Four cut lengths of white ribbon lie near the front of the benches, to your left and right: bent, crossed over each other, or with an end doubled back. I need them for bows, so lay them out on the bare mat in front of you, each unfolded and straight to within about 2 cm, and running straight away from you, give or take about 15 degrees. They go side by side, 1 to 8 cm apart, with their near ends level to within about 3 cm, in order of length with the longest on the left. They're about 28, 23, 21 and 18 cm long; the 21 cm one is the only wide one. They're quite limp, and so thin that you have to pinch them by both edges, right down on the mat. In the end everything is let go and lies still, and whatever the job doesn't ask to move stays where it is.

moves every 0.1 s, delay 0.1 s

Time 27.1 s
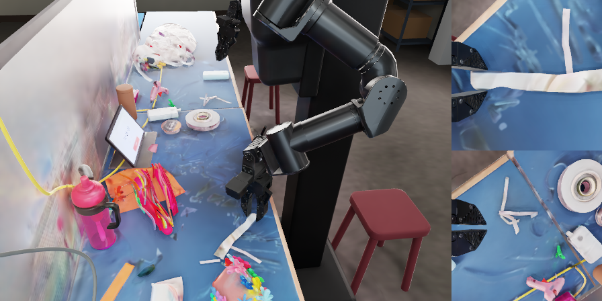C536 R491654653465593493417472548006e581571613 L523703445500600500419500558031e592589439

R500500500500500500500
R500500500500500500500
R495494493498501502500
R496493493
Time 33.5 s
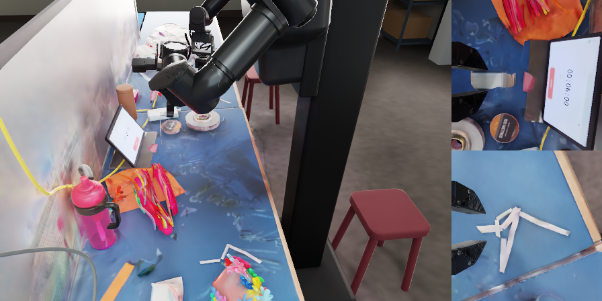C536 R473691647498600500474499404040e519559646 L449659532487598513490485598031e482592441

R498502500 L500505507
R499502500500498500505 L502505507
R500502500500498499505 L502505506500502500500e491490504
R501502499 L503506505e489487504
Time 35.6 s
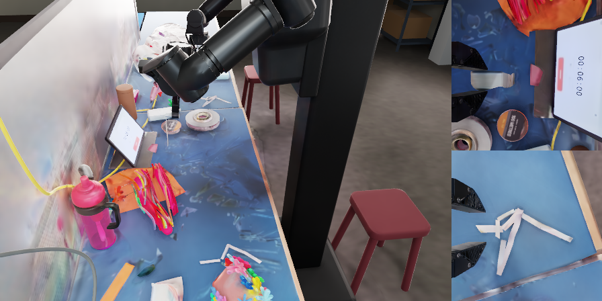C536 R472693647500600500480500402044e518565645 L454664538489599512495488599031e476586447

R498507499500500500495 L535508502498501497500
R499506499 L525506502498501498500
R498505500500500500495 L527510502499501497500
R499506500 L530514501498500497500
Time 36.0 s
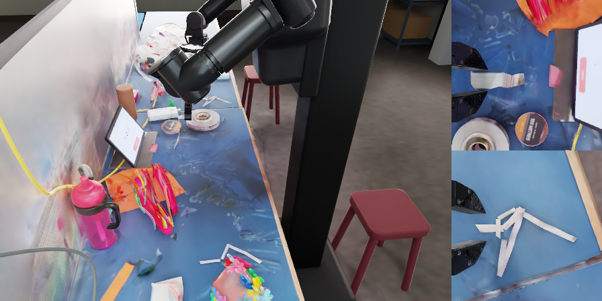C536 R471696647500600500480500402040e518568644 L465667538492599510495490599031e477588448

R498506499 L533515501498500497500e504507508
R499506499 L532517503498500497500e504507509
R499506499 L531519502498501497500
R500506499 L532520502498501497500
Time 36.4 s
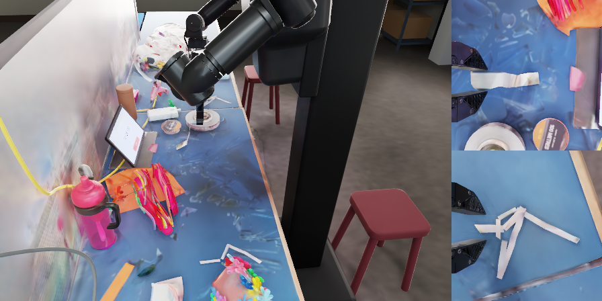C536 R471698647500600501480500402037e518570643 L477672539495600507494492600031e480591450

R500505499 L532522501498500497500
R500504500 L532524501498500497500
R500504500 L531524501498500497500
R500504500 L530524501498500497500
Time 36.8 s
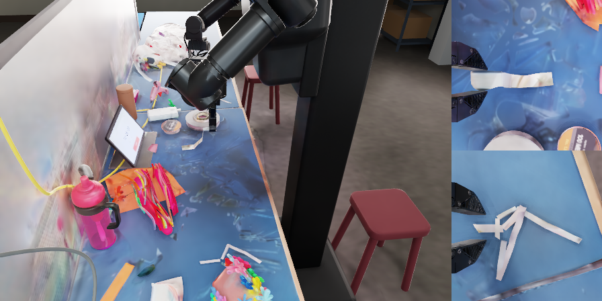C536 R470699647500600501480500402037e517572642 L489681540499600505494495600031e484597454

R500504499 L530525502498500497500
R500504499 L530525501498500497500
R501504499 L527523501498500497500
R501503499 L521521500
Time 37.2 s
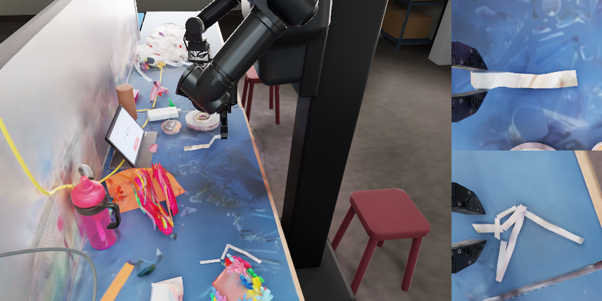C536 R470701647500600500480500402037e517573641 L500690540503600503494497600031e489602457

R501502500 L516517501
L513514500499500499500
R501502500 L511511500e513509502
R501502499 L508510500e513509500
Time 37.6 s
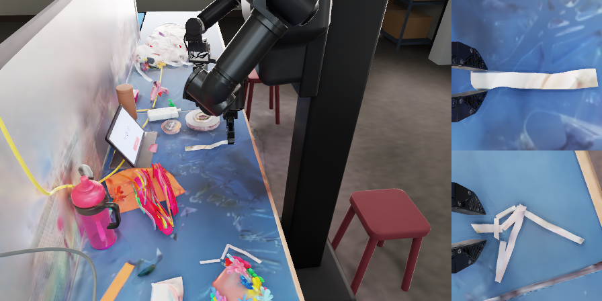C536 R470701647500600500480500402037e517574641 L506696541504600502495498600031e493605460

R501502499 L508509498
L505508497499499499500
L504508498
R500501500 L504508498499500499500
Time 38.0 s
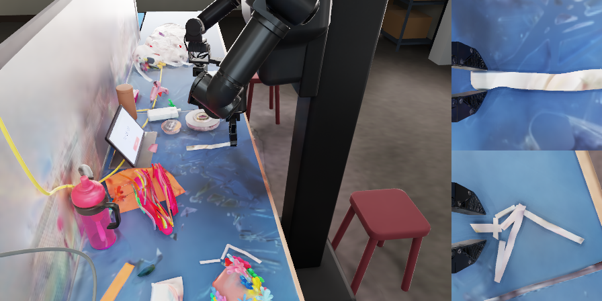C536 R470701647500600500480500402037e517574641 L508699541504600502494499600031e496607460

L505507499
L504505500e509505499
L503503499e508505499
L502502498
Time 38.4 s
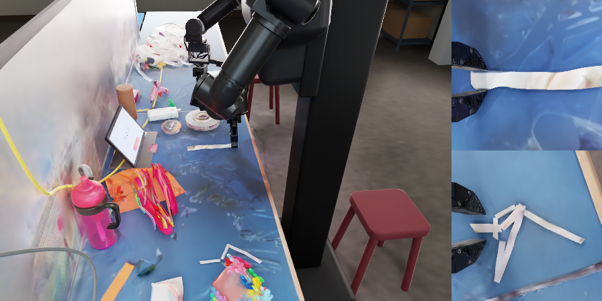C536 R470702647500600500480500402037e517574641 L509701542505600502495499600031e498608461

L500502496
L499502497
L500502497
L500501498
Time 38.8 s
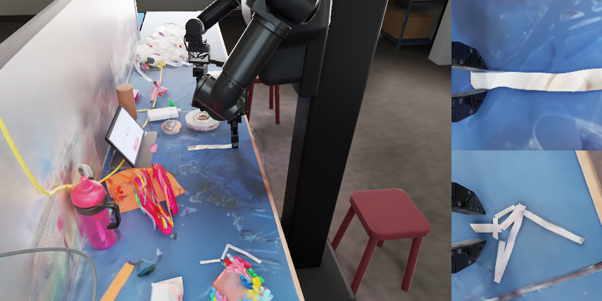C536 R470702647500600500480500402037e517574641 L510701541505600501495499600031e499608460

hold
hold
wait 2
R500502500
R501504500
